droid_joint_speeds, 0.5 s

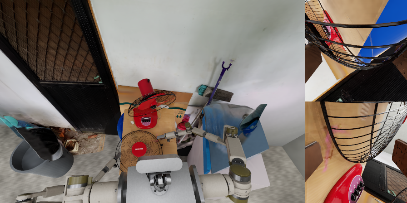R joints -37 64 -58 -24 -45 -38, 492 -65 55, 3 92 -39, -27 38 88, 84. L joints 74 19 -102 96 40 -30, 343 336 59, 79 -45 -41, -8 59 -80, 84. Camera -90 23 1324, 64 -3 -77, -6 -100 -2

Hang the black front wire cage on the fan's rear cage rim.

[0.00, 0.00, 0.00, 0.00, 0.00, 0.00, 0.00, 0.00, 0.00, 0.03, 0.02, 0.00, -0.02, 0.10]
